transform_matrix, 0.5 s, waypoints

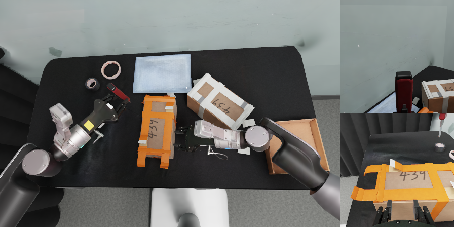R 401 32 174, 7 92 -38, 99 -10 -5, 38. L 505 200 296, 77 -61 -18, -63 -77 -8, 28. Camera 288 -4 863, 28 9 -96, 2 -100 -8
right matrix: 0.082 0.994 0.073 0.401 0.372 -0.098 0.923 0.032 0.925 -0.048 -0.377 0.174; gripper: 0.038
left matrix: 0.090 -0.629 0.772 0.505 -0.172 -0.774 -0.610 0.200 0.981 -0.077 -0.178 0.296; gripper: 0.028

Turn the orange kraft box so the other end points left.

right matrix: 0.217 0.965 0.145 0.370 0.350 -0.215 0.912 0.013 0.911 -0.147 -0.385 0.109; gripper: 0.000
left matrix: -0.078 -0.855 0.513 0.421 -0.335 -0.462 -0.821 0.246 0.939 -0.236 -0.251 0.282; gripper: 0.000
